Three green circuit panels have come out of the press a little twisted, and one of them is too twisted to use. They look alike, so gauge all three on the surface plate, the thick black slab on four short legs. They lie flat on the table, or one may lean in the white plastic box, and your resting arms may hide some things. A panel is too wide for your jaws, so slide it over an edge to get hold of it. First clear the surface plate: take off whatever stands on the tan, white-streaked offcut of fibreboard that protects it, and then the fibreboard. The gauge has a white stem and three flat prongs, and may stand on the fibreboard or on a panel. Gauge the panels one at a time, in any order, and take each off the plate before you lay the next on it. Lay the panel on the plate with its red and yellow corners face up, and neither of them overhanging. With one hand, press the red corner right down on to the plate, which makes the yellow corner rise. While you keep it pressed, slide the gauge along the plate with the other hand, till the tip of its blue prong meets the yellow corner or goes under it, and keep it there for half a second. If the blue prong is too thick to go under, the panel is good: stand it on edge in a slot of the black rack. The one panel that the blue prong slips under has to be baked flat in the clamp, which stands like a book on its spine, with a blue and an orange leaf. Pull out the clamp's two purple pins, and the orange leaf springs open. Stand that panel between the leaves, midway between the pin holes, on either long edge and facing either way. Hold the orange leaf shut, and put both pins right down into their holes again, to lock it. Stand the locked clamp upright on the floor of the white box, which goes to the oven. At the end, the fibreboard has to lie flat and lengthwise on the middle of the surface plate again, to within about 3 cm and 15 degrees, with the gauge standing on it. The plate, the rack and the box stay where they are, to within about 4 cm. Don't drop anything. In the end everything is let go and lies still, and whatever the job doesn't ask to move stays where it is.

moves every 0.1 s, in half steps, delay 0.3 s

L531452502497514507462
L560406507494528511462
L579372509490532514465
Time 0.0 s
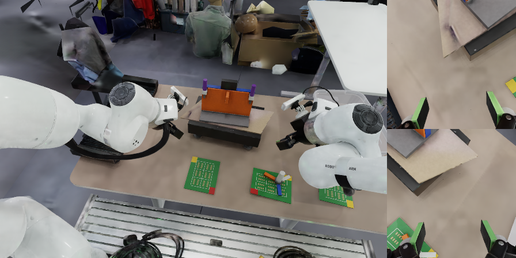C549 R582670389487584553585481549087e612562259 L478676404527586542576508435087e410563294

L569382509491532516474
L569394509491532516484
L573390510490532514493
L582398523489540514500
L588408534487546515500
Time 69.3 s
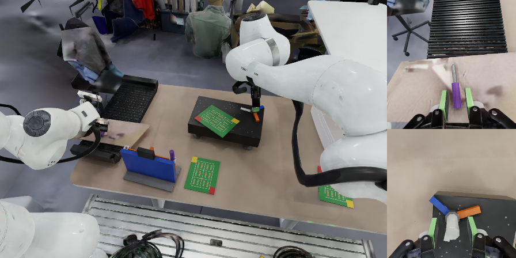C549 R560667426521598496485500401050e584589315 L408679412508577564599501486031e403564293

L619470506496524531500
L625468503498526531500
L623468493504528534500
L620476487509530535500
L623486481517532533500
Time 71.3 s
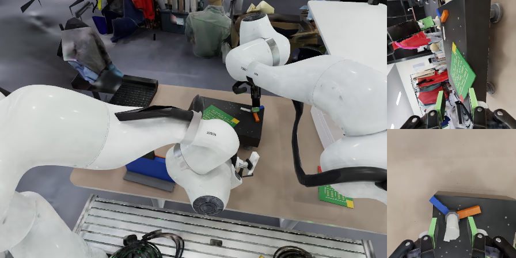C549 R560667426521598496485500401050e584589315 L523662388518538590492592462040e424564298

L502496502
hold
hold
hold
hold
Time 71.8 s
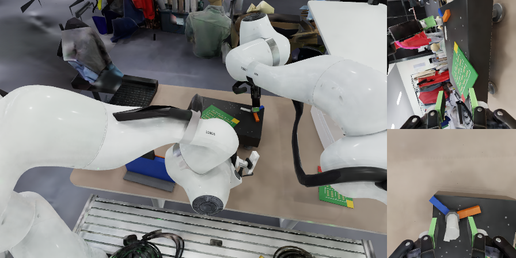C549 R560667426521598496485500401050e584589315 L523661388518538591493593463040e424564298

hold
R502450498500496500500 L485490548493486497535
R501398496500494500500 L472480597486474492535
R523394473497472507500 L467476626482468493532
R544434455496450511500 L473480615482472493523
R561484446498444513500 L473480603484470493515
R556490442500442512500 L472476609484470493507
R552490443498442511500 L483480603473468489500
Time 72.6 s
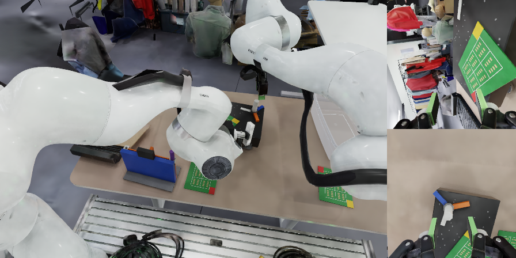C549 R563649422519598498501498400050e588584310 L516657408504545589505589455064e426565304

R555490447500442510500 L499486588464468484500
R553488449500440508500 L522488553456470482500
R553488445501440506500 L535494526453472478500
R553488445503442504500 L549500503451474477500
R553488447504442501500 L549498499450476475500
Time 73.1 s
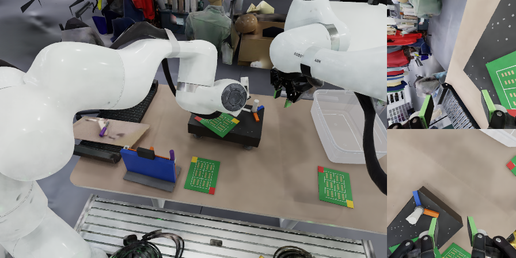C549 R577645408508600504553499415050e603568290 L511652433486565575530575441074e432569318

R555488447506442499500 L552500494448478473500
R553488449508442498500 L554498494448480473500
R553488449510442498500 L555500491450480475500
R553488449509442496500 L555504491450478475500
R553488449509442496500 L540538494464484480500
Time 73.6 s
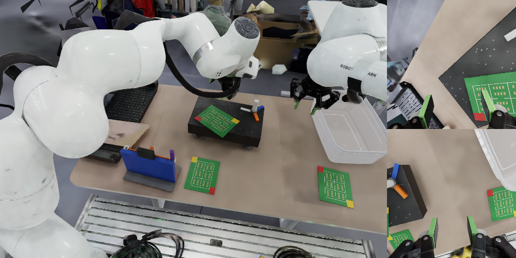C549 R590642395503600509587501451050e614563273 L522653434489591540557539428074e439576330

R553488449509442496500 L524568499477492486500
R533492471506466497500 L513550495493498493500
R511498492502492500500 L507508497
R494504509 L500480498
R497502507 L498492498
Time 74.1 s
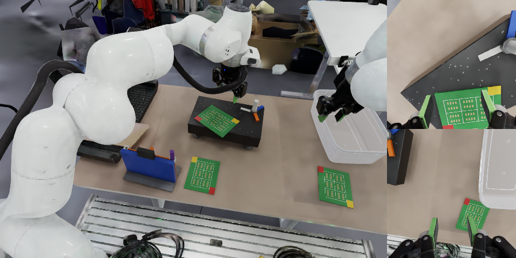C549 R604638381499598518600500507050e627563253 L533663433503600504572500431074e445589345

R500496502
R502496500
L502494498
L500496498
hold
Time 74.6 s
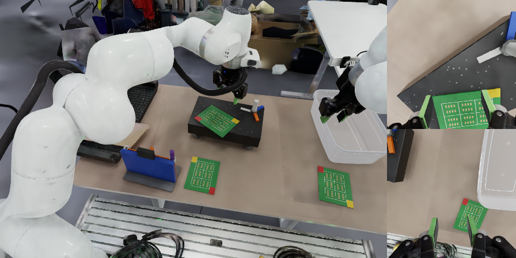C549 R604638381499598519600500509050e628564251 L533663432504600504572500431074e445589346

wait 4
L504532491500494500500
L509564482500488500500
L510572486500492500500
L506554497
L499520506
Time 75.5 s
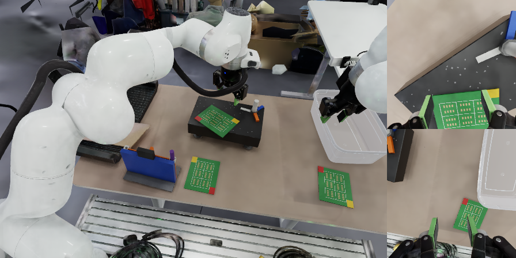C549 R604638381499598518600500508050e628564251 L533666431504600503574500433074e445589345

L501506504
hold
hold
hold
L500502500
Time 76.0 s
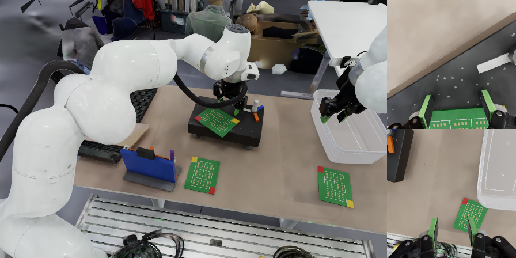C549 R604638381499598518600500508050e628564251 L534676429504600503576499435074e445590346

L500506500
L500508500
L500508502
L500508502
L500508502
L500510502
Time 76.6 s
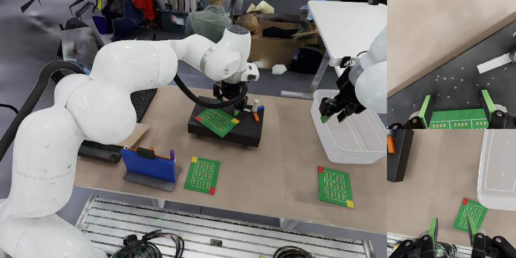C549 R604638381499598518600500508050e628564251 L534676429503600504576500435074e445590346

L500500500
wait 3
L497500494
L492502491
L490502488
L490502490
L492502489
L491502487
L490502488
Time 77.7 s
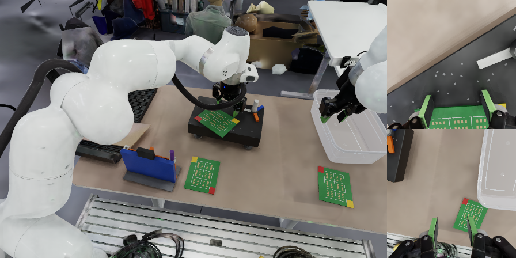C549 R604638381499598518600500508050e628564251 L533676428503600504576500435075e444588345

L490502488
L495502493
L499502496
L502484500
L502464500
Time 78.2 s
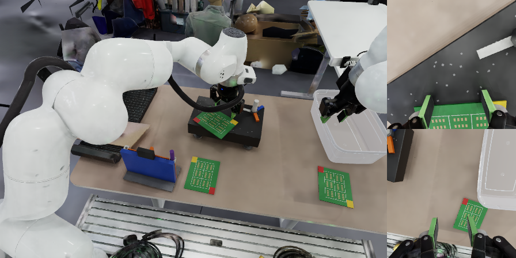C549 R604638381499598518600500508050e628564251 L531676425503600504576500435075e442585343

L490434488
L477420476
L472418469
L474422470
L486458482
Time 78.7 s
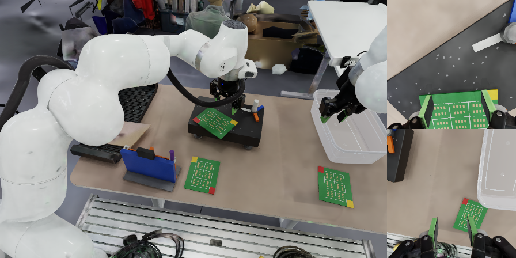C549 R604638381499598518600500508050e628564251 L530667424503600504576500435075e441583340

L495490495
L502512502
L503504504
L500494500
L500496500
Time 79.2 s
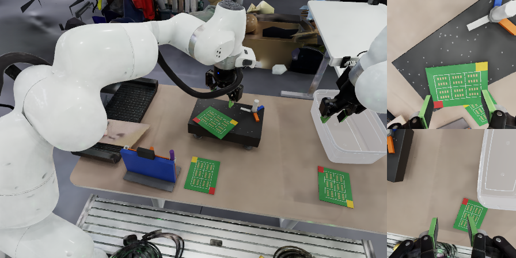C549 R604638381499598518600500508050e628564251 L525655419503600504576500435075e437577334

hold
hold
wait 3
L499504482519508515465
L495508464538518527465
L496508446550522535468
